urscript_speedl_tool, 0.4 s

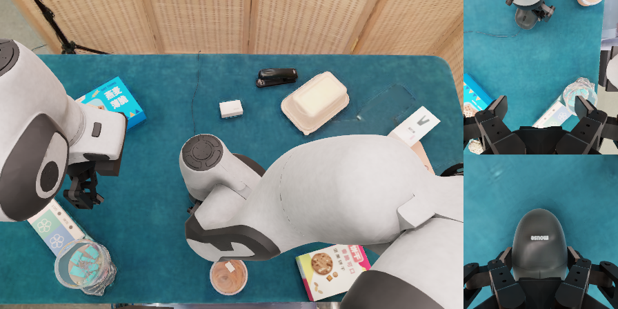R -50 852 205, -2 100 0, -54 -1 -84, 64. L -232 596 187, 0 100 -3, -4 -3 -100, 85. Camera 886, 1 93 36, 100 -1 0

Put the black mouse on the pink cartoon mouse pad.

speedl(in_tool([0.008, -0.007, -0.031, 0.01, 0.00, 0.00]), a=5) # right
rq_move(182) # right
speedl(in_tool([0.000, 0.000, 0.000, 0.00, 0.00, 0.00]), a=5) # left
rq_move(0) # left
